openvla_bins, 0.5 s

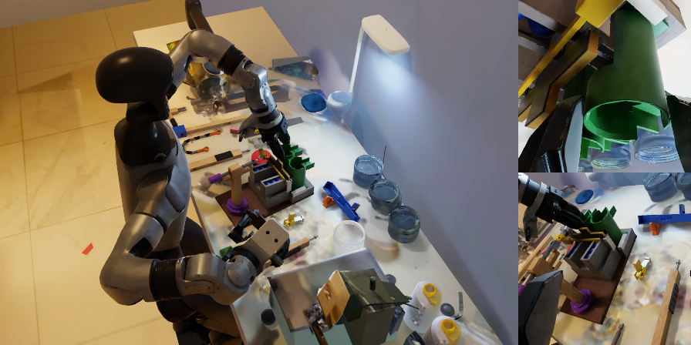R 22 103 963, 39 -44 81, 74 68 1, 72. L 63 -55 1286, 38 71 59, 31 -70 64, 44. Camera 1028, 0 -67 -75

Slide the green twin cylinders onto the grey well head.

128 128 128 128 128 128 225 128 128 128 128 127 128 186
